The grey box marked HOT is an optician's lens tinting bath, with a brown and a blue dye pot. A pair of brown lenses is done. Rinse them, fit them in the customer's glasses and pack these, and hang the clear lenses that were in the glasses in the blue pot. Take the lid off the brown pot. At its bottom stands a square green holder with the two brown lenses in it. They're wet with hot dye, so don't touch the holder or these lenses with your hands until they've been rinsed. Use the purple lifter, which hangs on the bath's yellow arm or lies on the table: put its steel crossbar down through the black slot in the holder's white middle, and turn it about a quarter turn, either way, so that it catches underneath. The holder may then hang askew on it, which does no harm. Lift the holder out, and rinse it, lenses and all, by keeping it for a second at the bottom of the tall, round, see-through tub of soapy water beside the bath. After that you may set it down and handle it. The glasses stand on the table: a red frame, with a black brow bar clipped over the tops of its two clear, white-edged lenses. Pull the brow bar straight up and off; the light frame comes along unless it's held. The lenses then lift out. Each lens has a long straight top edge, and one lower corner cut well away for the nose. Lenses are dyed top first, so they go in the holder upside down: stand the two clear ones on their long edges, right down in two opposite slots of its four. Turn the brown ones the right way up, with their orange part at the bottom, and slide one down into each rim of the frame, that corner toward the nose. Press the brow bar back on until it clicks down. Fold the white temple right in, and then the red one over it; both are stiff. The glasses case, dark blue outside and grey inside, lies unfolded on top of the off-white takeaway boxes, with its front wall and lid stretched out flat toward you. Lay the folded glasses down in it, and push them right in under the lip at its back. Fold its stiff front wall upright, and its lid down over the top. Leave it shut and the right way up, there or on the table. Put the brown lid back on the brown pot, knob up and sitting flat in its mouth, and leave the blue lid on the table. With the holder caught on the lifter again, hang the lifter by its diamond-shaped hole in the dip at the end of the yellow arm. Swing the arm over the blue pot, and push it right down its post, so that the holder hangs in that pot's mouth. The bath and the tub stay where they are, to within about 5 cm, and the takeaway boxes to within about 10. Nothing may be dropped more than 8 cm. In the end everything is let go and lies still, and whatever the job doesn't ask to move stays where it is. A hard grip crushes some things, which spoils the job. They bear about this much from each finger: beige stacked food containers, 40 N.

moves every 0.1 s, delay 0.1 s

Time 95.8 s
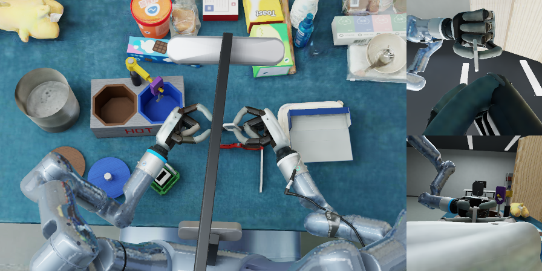C573 R519793350402479502503494600004e605757277 L504792350589454493506496600021e419760313

R491486498503499519500
R487493499502499511500
R487500500
R493500500
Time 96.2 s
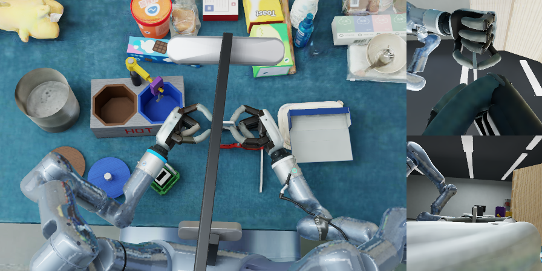C573 R515790350407463500503492600004e600762277 L504792350589454493506496600021e419760313

R498499501
hold
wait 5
L507499500
L514498500501500501500
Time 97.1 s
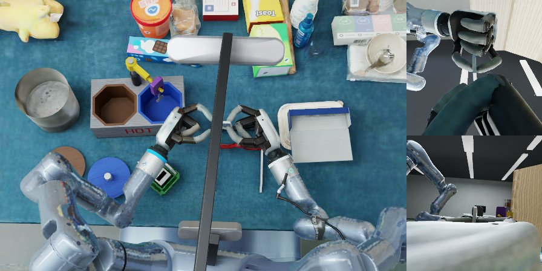C573 R514790350407463500503492600004e599762277 L504792350589454493506496600021e420761313

L519497499
L519497499
L512498499
L505500500
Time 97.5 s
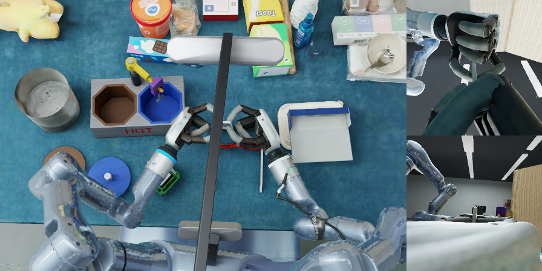C573 R514790350407463500503492600004e599762277 L510791349589455492506495600021e423762314

L501501501499499501477
L501501501500500501477
L501500501500500500495
hold
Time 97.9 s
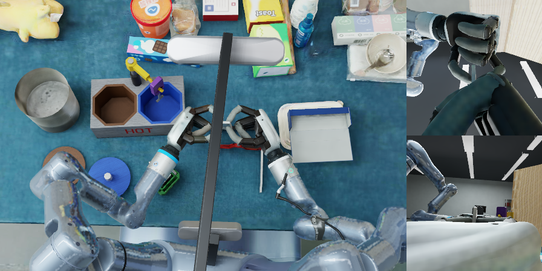C573 R514790350407463500503492600004e599762277 L511791350589455492506495600005e423762314

hold
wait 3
R501500500500501500526
R501500500500500500526
R500499500499500500516
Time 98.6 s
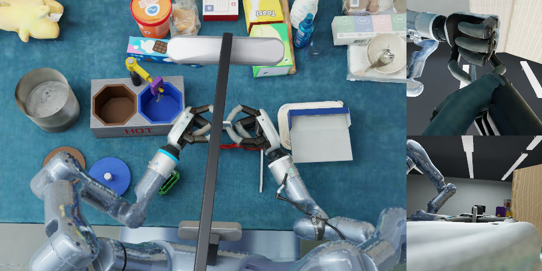C573 R515790350407463501504492600018e599763277 L511791350589455493506495600005e423762314

R499500499500500500505
hold
hold
hold
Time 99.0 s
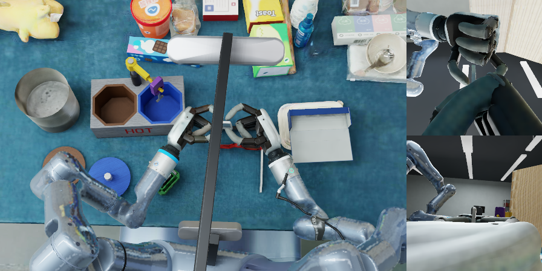C573 R515790350407463501504492600020e599763277 L511791350589455493506495600005e423762314

L489502499
L478504499
L473509494504503511499
L475512488508506522499
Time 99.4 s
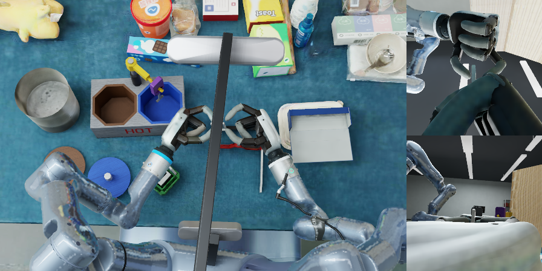C573 R515790350407463501504492600020e599763277 L505793348591461490508494599005e419758314

L475512486510507525499
L476512485510508526499
L476512484510508526499
L476512485510508526499
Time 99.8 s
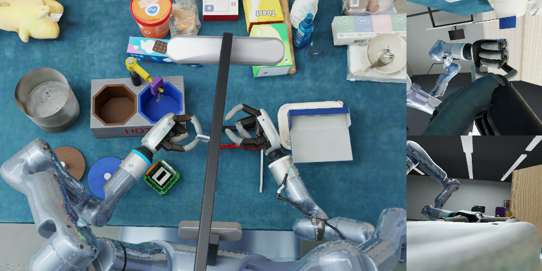C573 R515790350407463501504492600020e599763277 L495799342597499476523485596005e412747318

L477513485509508526499
L478512485509508526499e489472504
L477513484509508526499e491475503
L477513484509508526499
